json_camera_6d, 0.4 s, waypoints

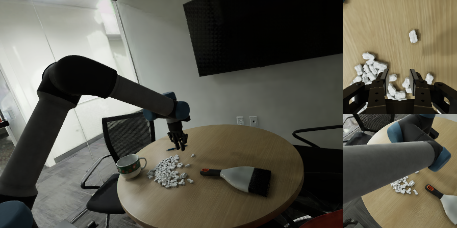R 48 179 1011, 23 94 26, 68 4 -73, 30. Camera 529, -23 -94 -27
{"arm": {"position": [0.048, 0.179, 1.011], "rotation": [0.696, -0.342, 0.632, 0.682, 0.038, -0.731], "gripper": 0.030}}

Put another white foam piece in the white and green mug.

{"arm": {"position": [0.094, 0.177, 1.016], "rotation": [0.624, -0.348, 0.700, 0.748, 0.008, -0.663], "gripper": 0.030}}
